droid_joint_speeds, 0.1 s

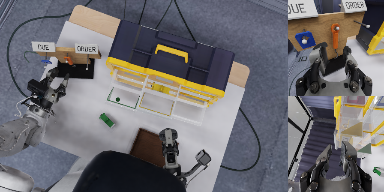R joints -123 -76 69 -108 -10 -35 -2, 284 -60 280, 88 45 17, 19 0 -98, 22. L joints 83 -44 -27 -62 25 9 66, 355 377 130, 99 -12 0, -12 -99 0, 36. Camera 204 -8 1376, 14 5 -99, 36 -93 0

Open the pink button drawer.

[0.28, 0.06, 0.17, 0.10, 0.33, 0.02, 0.08, 0.82, 0.00, 0.00, 0.00, 0.00, 0.00, 0.00, 0.00, 0.69]
